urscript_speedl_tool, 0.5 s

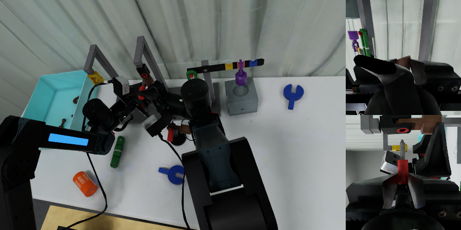R -215 487 370, -90 1 44, 1 100 -1, 16. L -221 541 450, 73 0 68, -68 1 73, 26. Camera 705, -22 84 50, 97 26 0

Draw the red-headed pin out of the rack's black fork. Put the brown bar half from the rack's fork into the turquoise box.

speedl(in_tool([-0.029, -0.047, -0.098, -0.02, -0.02, 0.05]), a=5) # right
rq_move(255) # right
speedl(in_tool([0.039, 0.003, -0.008, -0.01, 0.02, -0.02]), a=5) # left
rq_move(255) # left
